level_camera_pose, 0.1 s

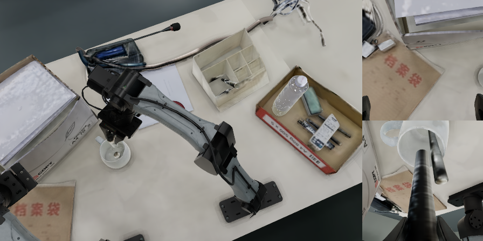R -189 854 239, -37 87 -33, 84 16 -52, 27. L -416 775 90, -27 90 33, 76 -1 65, 95. Camera 1082, 0 95 32, 100 0 0
R453714310463587467584516448027 L396694273473590533576499565095

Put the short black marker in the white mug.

R452720310464587467584516449023 L396694273473590533576499565096
